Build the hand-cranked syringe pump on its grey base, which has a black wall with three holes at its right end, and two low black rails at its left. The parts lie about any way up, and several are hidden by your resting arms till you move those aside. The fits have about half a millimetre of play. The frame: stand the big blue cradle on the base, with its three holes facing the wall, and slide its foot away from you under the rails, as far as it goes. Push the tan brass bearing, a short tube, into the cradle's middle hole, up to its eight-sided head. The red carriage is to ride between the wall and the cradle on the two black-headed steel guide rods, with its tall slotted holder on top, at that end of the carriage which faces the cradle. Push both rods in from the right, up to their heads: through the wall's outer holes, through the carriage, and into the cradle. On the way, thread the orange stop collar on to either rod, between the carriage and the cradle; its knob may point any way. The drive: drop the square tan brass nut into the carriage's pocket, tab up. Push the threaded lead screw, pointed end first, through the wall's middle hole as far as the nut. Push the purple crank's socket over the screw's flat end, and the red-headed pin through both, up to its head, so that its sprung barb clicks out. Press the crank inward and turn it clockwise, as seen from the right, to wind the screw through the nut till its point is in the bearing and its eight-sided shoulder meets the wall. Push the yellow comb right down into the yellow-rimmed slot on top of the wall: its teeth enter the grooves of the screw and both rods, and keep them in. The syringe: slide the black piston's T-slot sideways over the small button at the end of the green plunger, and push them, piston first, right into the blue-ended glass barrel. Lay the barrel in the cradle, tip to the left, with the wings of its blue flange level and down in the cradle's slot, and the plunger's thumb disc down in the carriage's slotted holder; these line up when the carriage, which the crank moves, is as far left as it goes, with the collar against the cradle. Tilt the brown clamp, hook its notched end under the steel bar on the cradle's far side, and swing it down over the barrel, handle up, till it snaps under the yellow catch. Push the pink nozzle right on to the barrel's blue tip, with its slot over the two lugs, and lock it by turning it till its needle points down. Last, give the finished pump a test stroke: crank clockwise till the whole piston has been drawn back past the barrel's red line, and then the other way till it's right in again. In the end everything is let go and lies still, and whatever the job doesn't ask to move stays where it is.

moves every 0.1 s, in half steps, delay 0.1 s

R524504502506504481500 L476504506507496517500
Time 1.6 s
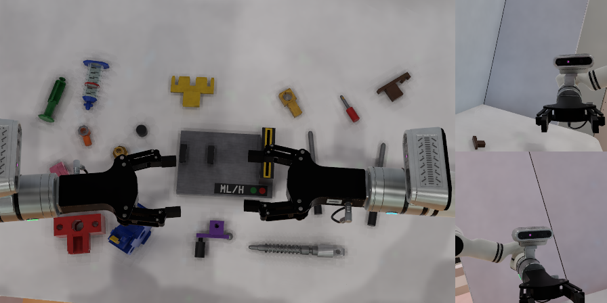C575 R509679286401506510511528595064e578647234 L487682285599512508511478403064e420647234

R550510504513508461500 L453506510513492535500
R580520501519512440494 L423514514521490556493
R600526502520514424494 L405520516524490572493
R613526505521510418492 L393520521525494580491
R617526504521506416495e562480473 L391520521523498582495
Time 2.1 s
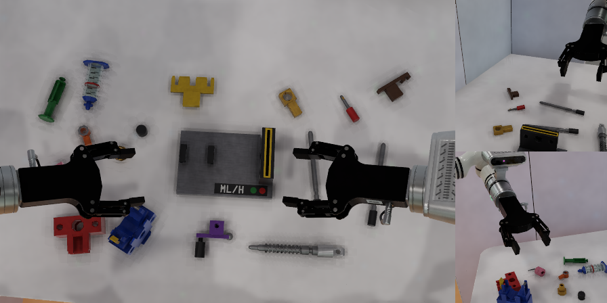C575 R529682288419554522527501596057e583650223 L468684289580557520522504402057e413646224

R617524504517502412493e564470499 L390516523521502583493
R619522506513500413495 L389514521517504583495
R617518508509494413494 L392512523513508583493
R615514509507492413500 L394508525509510582495
R595508510504494427495 L411504521506508568495
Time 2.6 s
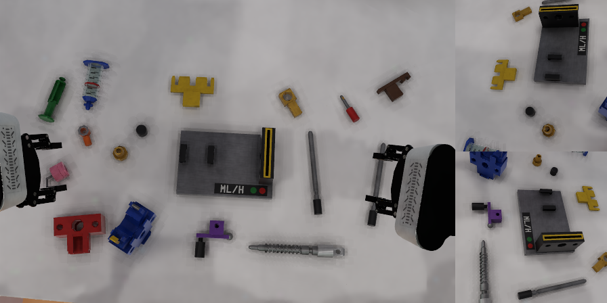C575 R558688289479593529514474595048e594643227 L441689295523593528505527404047e404639229

R577504508499494444500 L431500518502508554500
R541500505500496470500e510476529 L465500511500504528500
R514498505501500492500e511486509 L491496507503502508500
R502498504
hold
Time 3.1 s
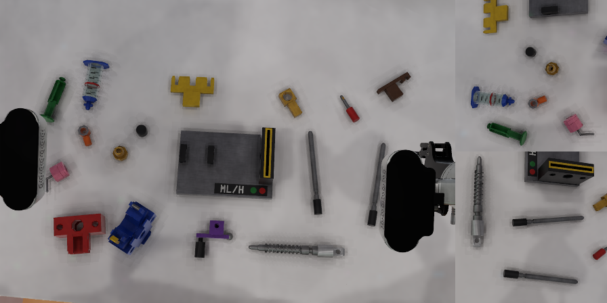C575 R567689290502596529505471596046e596639234 L432689297502596529495529404045e403634237

hold
hold
R482514503499502514500 L518508497492510499500
R463530509498506530500 L537516489484522497500
R437554511494510553500 L567524482473536494489
R417568515493512567500 L584530477467546491489
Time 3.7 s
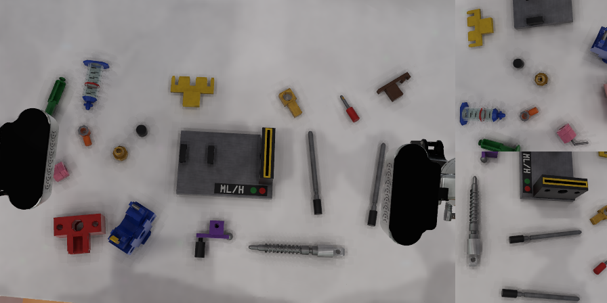C575 R560694292483594528513474596046e594641230 L438692295506598517481518403042e406633242

R411574515488516571500 L595530478469550485486
R407572516484514572500 L597530478468550481491
R423554514487510557500 L579524481474538482491
R439536513488508543500 L563516487483528485495
R465514509494504525500 L534508493491514493500
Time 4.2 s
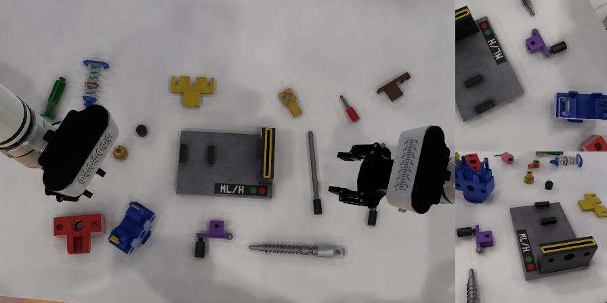C575 R541711295438576522531498595046e589647224 L458699289521597487447500415025e415630255

R484502505499500508500 L516500499
R494498500 L504500500
L504500498
L504500498
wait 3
L504478498
L508458495
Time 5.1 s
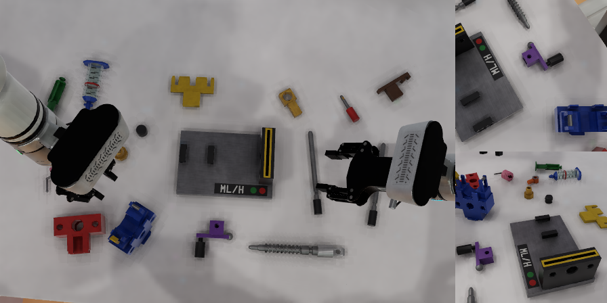C575 R540711296436573521531499595046e587647226 L460698289521597486446500416025e417629257

L510438495
L509430493
L519450488
L525474484e495484508
L527516482500502500491e494500497
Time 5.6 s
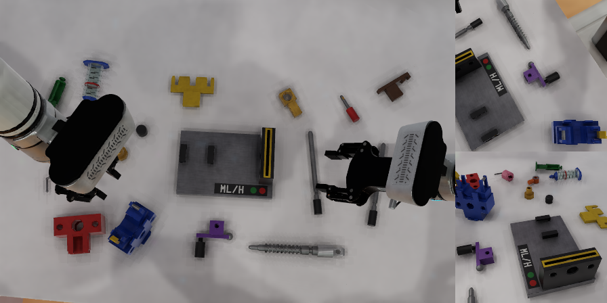C575 R539711296436573521531499595046e587647226 L465686285522597486446500416025e418627259

L521544488502500500491
L517572489500498500494
L513588489
L509582491
L507568493
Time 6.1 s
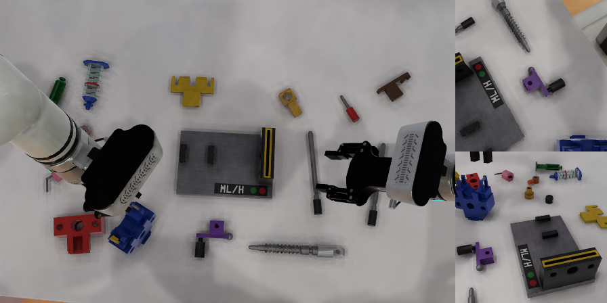C575 R539711296436573521531500595046e587647226 L469702283521597486445500416017e419632256

L506550496
L502538496
L500518498500500500483
L498506500500500500483
L498502500500500500492
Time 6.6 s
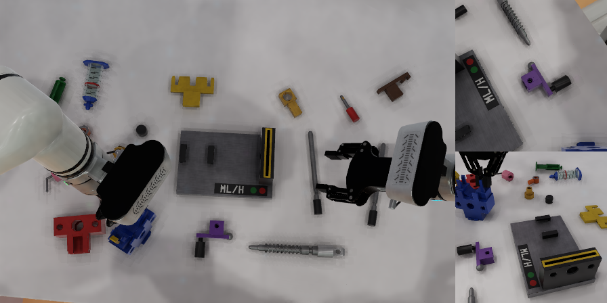C575 R539711296436573521531500595046e587647226 L470710282522597486445500416006e420635253

L498502500500500500495
L498502500500498500494
L498502500500498500494
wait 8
L498482502
L500462502
L516460521500490504494
L529470538501480508494
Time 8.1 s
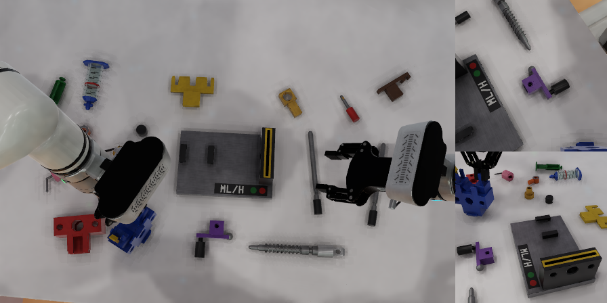C575 R539711296436573521531500595046e587647226 L471706283522597486447500415006e421634255

L553476560505468510494
L570478574505458512494
L579476580507458511494
L579474580507458509494
L559488559505468508494
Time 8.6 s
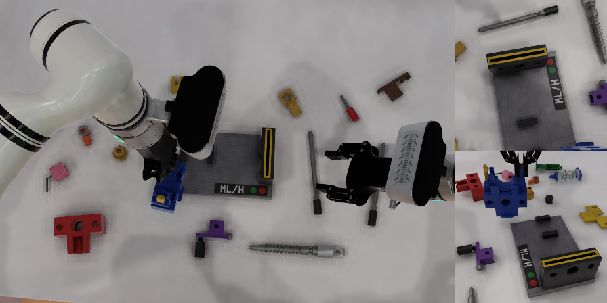C575 R539711296436573521531500595046e587647226 L487699301514599496484498401006e437627265

L544498543504480506494
L522520520502490502494
L511534509
L498528500
L498510500
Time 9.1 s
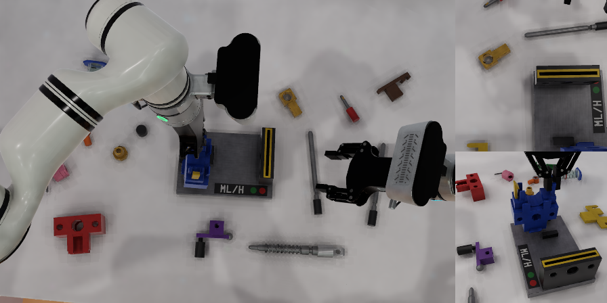C575 R539711296436573521531500595046e587647226 L493703306513599499492500400006e447624268

hold
hold
hold
L498506500
L498510498
L498510496
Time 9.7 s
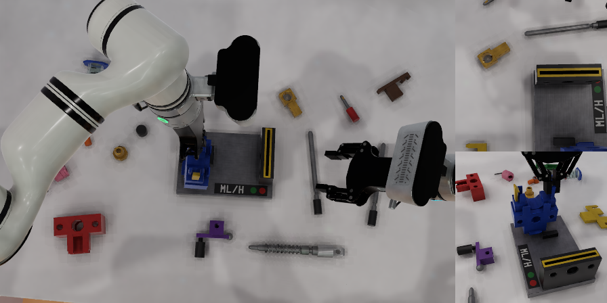C575 R539711296436573521531500595046e587647226 L493704306513599499493500400006e447625268

L502506498
L504504500
L502504500
L498504500500498494494
L494506500499498488494
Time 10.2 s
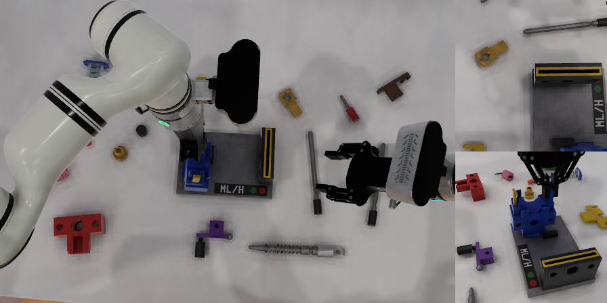C575 R539711296436573521531500595046e587647226 L493706306513599499493500400006e447626267

L490504503499498484494
L490502503499498482494
L490502503501498482494
L492504503501498490494e471504494
L496504502e486496501
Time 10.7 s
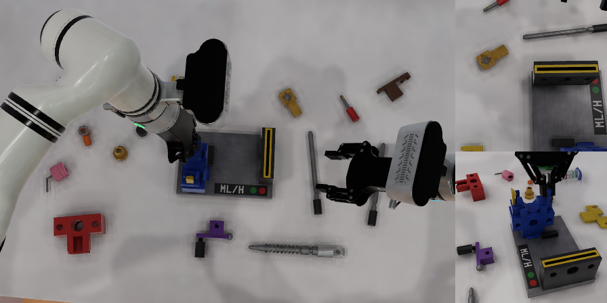C575 R539711296436573521531500595046e587647226 L491707306526597498493500400006e439629265

L498504502
L500500500
hold
hold
hold
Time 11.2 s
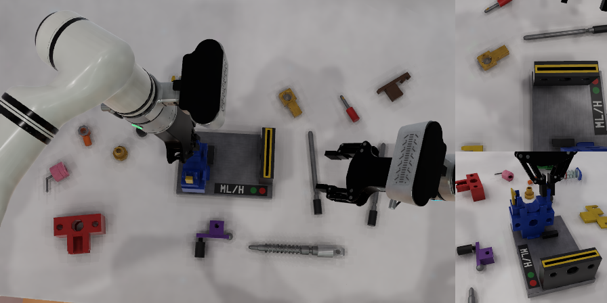C575 R539711296436573521531500595046e587647226 L491707306526597499493501400006e438629265

hold
L500500500500500500514
L500500500500500500508
L500500500500500500506
hold
hold
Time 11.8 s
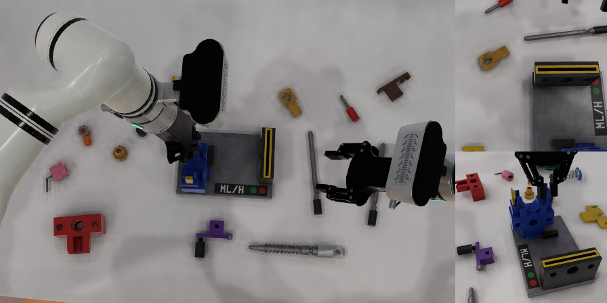C575 R539711296436573521531500595046e587647226 L491707306526597499493501400014e437629265

hold
L498480500
L498458500
L488458499504510498500
L475472494508518497500
L448498480516532495500
L433516471525548492500
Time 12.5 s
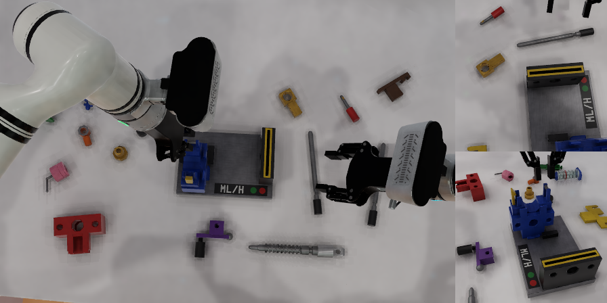C575 R539711296436573521531500595046e587647226 L487699304529596502478509403014e430629261

L439528463532558493500
L459528463538564493500
L477526462540566493495
L483526461542564497495
L495526462546564498494
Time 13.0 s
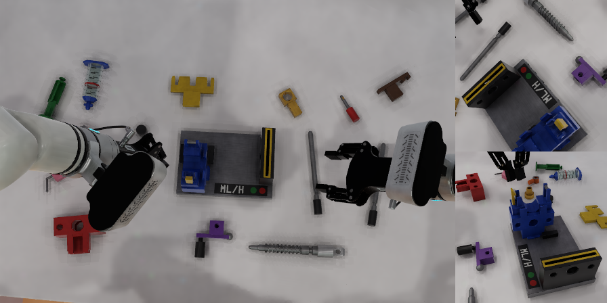C575 R539711296436573521531500595046e587647226 L478706294539591514429540442010e412637244

L501528464546562500500
L521528462544556502492
L541528461543552505494
L550528474532538501500
L548528492520522500500
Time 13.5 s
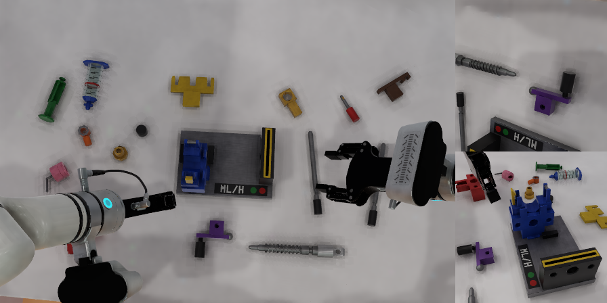C575 R539711296436573521531500595046e587647226 L485713285548584526413549500000e407641230

L535528511510510501500
L528530520
L516516519e523512506
L508502505
L502498502
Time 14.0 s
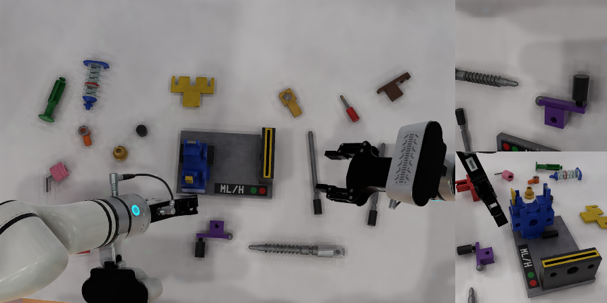C575 R539711296436573521531500595046e587647226 L491718287549583527413549506000e411644229

hold
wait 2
L501500508
L501500514
L501500512
L503498512
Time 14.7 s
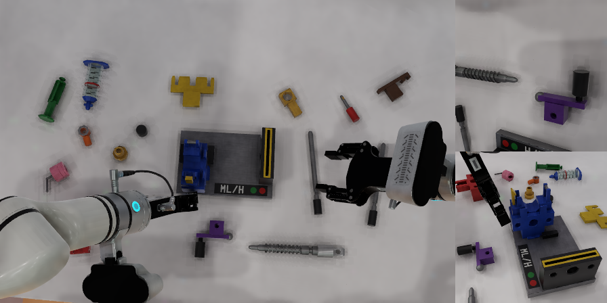C575 R539711296436573521531500595046e587647226 L490719288548583527413548506000e412644230

L503500514
L503498514
L503498512
L501498514
L501500514
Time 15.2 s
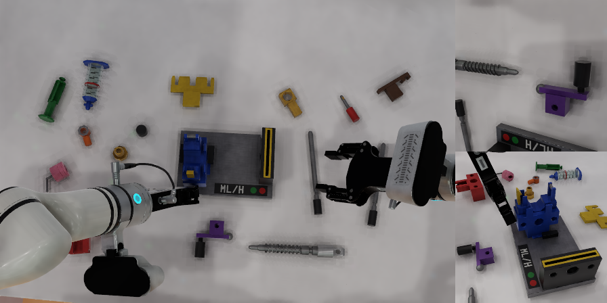C575 R539711296436573521531500595046e587647226 L491719291548583527413548506000e413644232

L501498514
L501498516
L503498514
L501500514
L503500514
